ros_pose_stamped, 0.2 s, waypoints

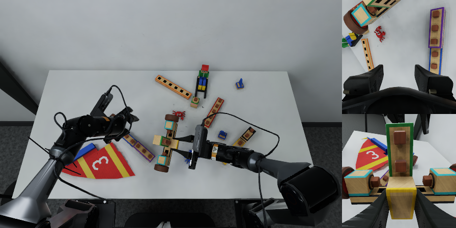R 224 -14 138, 26 91 -31, 95 -19 25, 31. L 285 152 176, 37 -43 -82, -59 58 -56, 53. Camera -4 14 884, 42 -1 -91, 1 -100 1
right_pose: {position: {x: 0.2240, y: -0.0138, z: 0.1376}, orientation: {x: -0.577, y: -0.567, z: -0.513, w: 0.288}}
right_gripper: {position: 0.0310}
left_pose: {position: {x: 0.2850, y: 0.1523, z: 0.1755}, orientation: {x: -0.364, y: 0.883, z: -0.280, w: 0.096}}
left_gripper: {position: 0.0535}

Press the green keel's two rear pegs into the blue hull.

right_pose: {position: {x: 0.2239, y: -0.0137, z: 0.1378}, orientation: {x: -0.576, y: -0.568, z: -0.513, w: 0.288}}
right_gripper: {position: 0.0162}
left_pose: {position: {x: 0.2668, y: 0.1318, z: 0.1732}, orientation: {x: -0.415, y: 0.856, z: -0.308, w: 0.002}}
left_gripper: {position: 0.0530}
